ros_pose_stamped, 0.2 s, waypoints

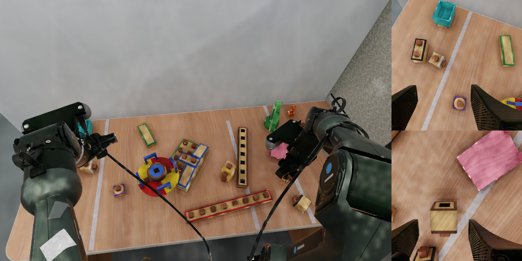R 244 -273 60, 0 0 -100, 52 -85 0, 53. L 265 267 199, 48 20 -85, 39 -92 0, 58. Camera -31 33 657, 59 -6 -80, -10 -100 0
right_pose: {position: {x: 0.2436, y: -0.2732, z: 0.0596}, orientation: {x: 0.962, y: 0.273, z: -0.002, w: 0.001}}
right_gripper: {position: 0.0531}
left_pose: {position: {x: 0.2645, y: 0.2670, z: 0.1990}, orientation: {x: -0.943, y: -0.193, z: -0.265, w: 0.053}}
left_gripper: {position: 0.0583}

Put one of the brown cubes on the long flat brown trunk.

right_pose: {position: {x: 0.2442, y: -0.2720, z: 0.0437}, orientation: {x: 0.961, y: 0.276, z: -0.002, w: 0.001}}
right_gripper: {position: 0.0536}
left_pose: {position: {x: 0.2645, y: 0.2669, z: 0.1992}, orientation: {x: -0.943, y: -0.193, z: -0.265, w: 0.053}}
left_gripper: {position: 0.0600}
